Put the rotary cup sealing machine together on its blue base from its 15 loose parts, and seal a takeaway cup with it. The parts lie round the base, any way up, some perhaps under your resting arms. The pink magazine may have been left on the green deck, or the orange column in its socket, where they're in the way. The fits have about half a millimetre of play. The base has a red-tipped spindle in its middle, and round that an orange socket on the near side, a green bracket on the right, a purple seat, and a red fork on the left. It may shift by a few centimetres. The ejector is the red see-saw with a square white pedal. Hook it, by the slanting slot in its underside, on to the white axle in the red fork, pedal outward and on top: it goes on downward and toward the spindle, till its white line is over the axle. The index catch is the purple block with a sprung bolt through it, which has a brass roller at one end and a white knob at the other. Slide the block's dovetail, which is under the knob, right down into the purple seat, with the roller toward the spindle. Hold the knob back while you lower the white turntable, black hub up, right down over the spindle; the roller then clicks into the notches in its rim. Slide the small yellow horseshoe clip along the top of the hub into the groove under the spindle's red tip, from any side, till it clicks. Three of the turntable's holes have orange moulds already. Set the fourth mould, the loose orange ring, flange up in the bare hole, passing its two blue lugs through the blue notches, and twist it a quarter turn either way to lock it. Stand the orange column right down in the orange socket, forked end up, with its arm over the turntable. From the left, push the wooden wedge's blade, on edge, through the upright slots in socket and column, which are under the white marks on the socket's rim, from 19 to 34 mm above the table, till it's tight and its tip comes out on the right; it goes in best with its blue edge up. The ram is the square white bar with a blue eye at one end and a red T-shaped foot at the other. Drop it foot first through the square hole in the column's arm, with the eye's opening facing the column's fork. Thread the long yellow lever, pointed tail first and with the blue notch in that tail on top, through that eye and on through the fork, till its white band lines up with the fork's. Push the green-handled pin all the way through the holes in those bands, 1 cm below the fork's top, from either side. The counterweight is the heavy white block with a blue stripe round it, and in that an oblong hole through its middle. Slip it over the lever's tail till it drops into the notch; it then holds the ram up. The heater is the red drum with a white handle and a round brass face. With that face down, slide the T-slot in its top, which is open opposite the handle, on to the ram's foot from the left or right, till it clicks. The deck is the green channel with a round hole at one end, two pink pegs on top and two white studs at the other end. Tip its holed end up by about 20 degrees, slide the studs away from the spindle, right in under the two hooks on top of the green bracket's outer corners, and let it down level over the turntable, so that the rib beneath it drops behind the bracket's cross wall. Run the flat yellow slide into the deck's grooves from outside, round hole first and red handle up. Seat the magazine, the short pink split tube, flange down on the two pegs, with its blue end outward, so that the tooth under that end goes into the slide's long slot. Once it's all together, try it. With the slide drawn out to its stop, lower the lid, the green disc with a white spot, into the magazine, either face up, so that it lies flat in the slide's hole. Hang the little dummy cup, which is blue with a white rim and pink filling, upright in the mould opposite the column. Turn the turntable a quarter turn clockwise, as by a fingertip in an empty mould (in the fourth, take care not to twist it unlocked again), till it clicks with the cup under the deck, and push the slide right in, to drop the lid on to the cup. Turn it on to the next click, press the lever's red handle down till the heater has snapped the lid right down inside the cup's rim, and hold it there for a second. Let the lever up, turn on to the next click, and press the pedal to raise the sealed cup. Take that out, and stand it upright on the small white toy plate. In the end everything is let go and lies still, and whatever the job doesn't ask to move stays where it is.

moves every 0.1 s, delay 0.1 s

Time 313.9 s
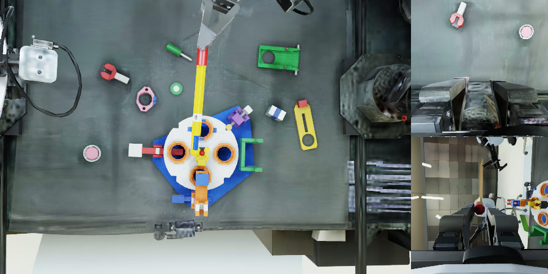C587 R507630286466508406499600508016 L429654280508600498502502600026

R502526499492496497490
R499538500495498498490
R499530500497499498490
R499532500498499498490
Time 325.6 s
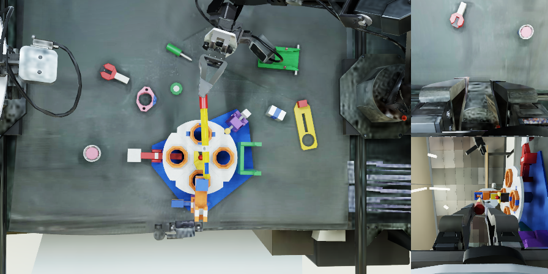C587 R509674274475499403501600499016 L429654280508600498502502600026

R498497516499505500490
R498497515499504500490
R498497516499505500490
R498497516499505500490
R498497515499504500490
R498497516499505501490
R497496516499505501490
R497497516500504501490
R498498515500504500490
R498497515500504500490
R498497516499505500490
R498497516499505500490
R498497515499504500490
R498497516499504500490
R498497516499505500490
R497497516500505500490
R497497516500504500490
R497496516499505501490
R498497516499505500490
R497496516499504501490
R498497516500504500490
R498497516499504500490
R498497516500505500490
R497497516500505500490
R497497516500505500490
R498497516499504500490
R498497516499504500490
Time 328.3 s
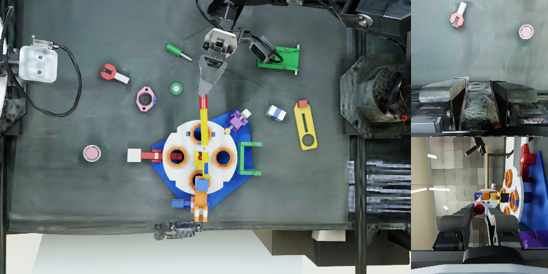C587 R509674274475499403501600499016 L429654280508600498502502600026

R498497516499504500490
R497497516499504500490
R497498516499504500490
R497498516499504500490
R497498516499505500490
R497498516500505500490
R497498516500505500490
R497497516500504500490
R497497516499505500490
R498497516499505500490
R497497516499505500490
R498497516499504500490
R498497516499504500490
R498498516499504500490
R498498516500505500490
R498498516500505500490
R497498516500505500490
R498497516499504500490
R498497516499504500490
R498497516499504500490
R497497516499505500490
R498497516499504500490
R498497516499504500490
R498498516499504500490
R497498516500504500490
R497498516500505500490
R497498516499505500490
R498497516499504500490
R497497516499505500490
R498497516499504500490
R497497516499505500490
R498498515500504500490
R497498516500504500490
R497497516499505500490
R497498516499505500490
R497497516499505500490
R498497516499504500490
R497498516500505500490
R497498516500505500490
R498497516499504500490
R498497516499504500490
R498497516499504500490
R498497516499504500490
R498498516500505500490
R498498516500505500490
R497498516500504500490
R498497515499504500490
R498497516499504500490
R498497516499504500490
R497497521499504501490
R497498525499504501490
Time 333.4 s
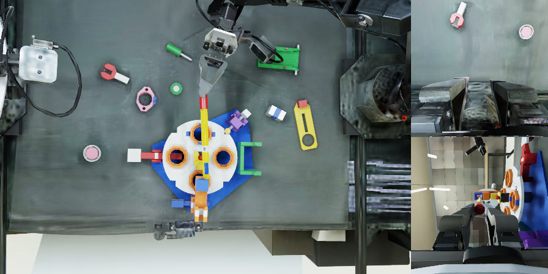C587 R509673274475499403501600499016 L429654280508600498502502600026

R496498527499505500490
R496500526499505499490
R497500523500506500490
R497500518500505500490
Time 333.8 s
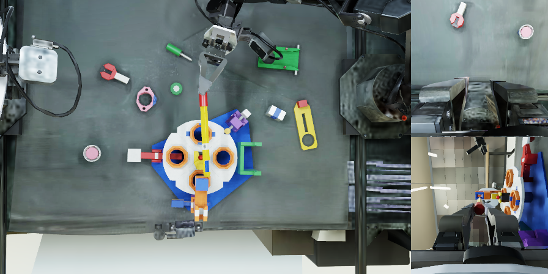C587 R509673275476499403501600499016 L429654280508600498502502600026

R498499514499505500490
R498499511499505500490
R498499511499505500490
R498498511500505500490
R498497514500505500490
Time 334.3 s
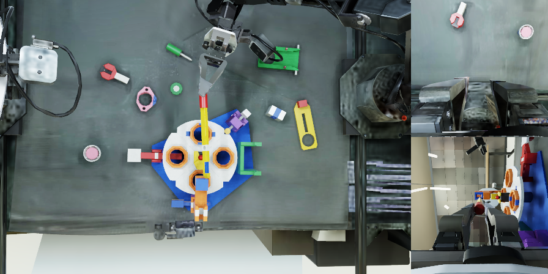C587 R509674274475499403502600498016 L429654280508600498502502600026

R497496516500505501490
R498496516499505501490
R498497516499505501490
R498497516499505501490
R497497516499505501490
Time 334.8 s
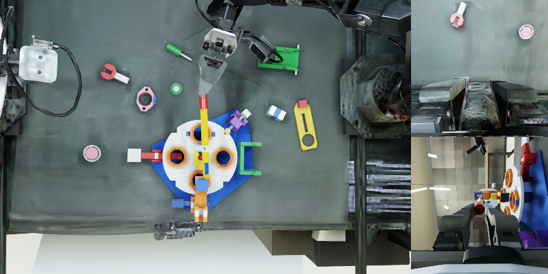C587 R509674274475499403501600499016 L429654280508600498502502600026

R498497516500505500490
R498497516500505500490
R498497516499505500490
R498497516499504500490
R498497516499504500490
R498497516499504500490
R498497516500504500490
R498497516499504500490
R498497516499505500490
R498497516499505500490
R497497516500505500490
R497497516500505500490
R498497516499505500490
R498497516499504500490
R498497516499504501490
R498497516499504501490
R497497516500505500490
R497497516500505500490
R497497516500505500490
R498497516499504501490
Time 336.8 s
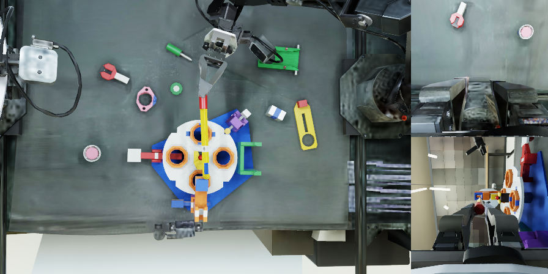C587 R509674274475499403501600499016 L429654280508600498502502600026

R498496516499504501490
R498497516499504500490
R497497516500505500490
R497497516500505500490
R498497516499505500490
R498497516499504501490
R498497516499504500490
R498497516499505500490
R497497516500505500490
R498497516500504500490
R498497516499505500490
R498497516499505500490
R498497516499505500490
R497497516500505501490
R498497516500504501490
R498497516499504500490
R497497516499505500490
R497497516500505501490
R498497516500504501490
R498497516499504500490
R498497516499504500490
R498497516500504501490
R498497516500504501490
R498497516499505500490
R497497516499505500490
R498497516500504500490
R498497516500504501490
R498497516500504500490
R497497516499505500490
R497497516500505501490
R497497516500505501490
R497497516499505500490
R498497516499504500490
R498497516499504500490
R498496516499504501490
R497497516499505500490
R497497516500505501490
R497497516500505500490
R498497516500504500490
R498497516500504501490
R498496516499504501490
R497497516499505500490
R497497516499505500490
R497497516499505500490
R498497516500504501490
R498497516500504501490
R498497515500504501490
R498498514500504500490
R498497514500504500490
R498497514500504501490
R498497514500504501490
R498497514500504501490
R498497514500504500490
R498498514500504500490
R498498512500503500490
R498498509
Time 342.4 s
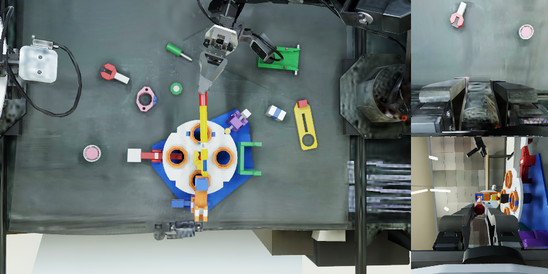C587 R509673276473499404501600499016 L429654280508600498502502600026

R498498509
R499498508
R499498508
R498497508
R498498509
R499498508
R498498509
R499498508
R498498509
R499498508
R497497508
R495495508
R495495507
R495496506
R496497503
